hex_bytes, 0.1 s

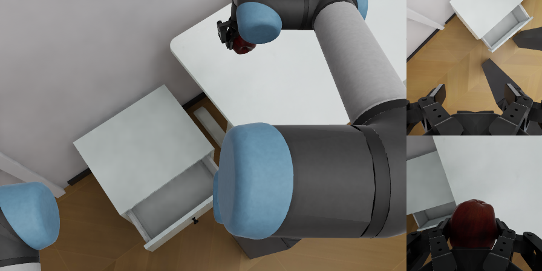R 99 805 543, 0 100 0, 94 0 33, 59. L -367 678 115, 2 100 -2, 100 -2 -8, 85. Camera 1074, 0 94 34, 100 0 0

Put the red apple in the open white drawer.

8377CC84B7FF8017EEC40800800800800800800002
